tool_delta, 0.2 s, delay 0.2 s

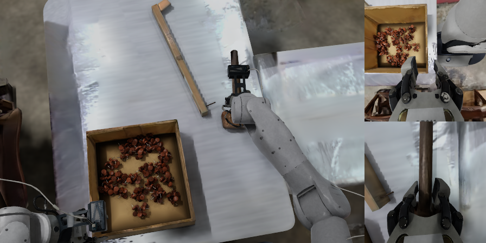R 190 1184 551, -1 83 56, 100 0 1, 35. L -202 1007 99, 66 75 12, 17 0 -99, 41. Camera 1209, 0 93 37, 100 0 0

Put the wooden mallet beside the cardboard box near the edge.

R503502461500500500465 L500500500500500500501
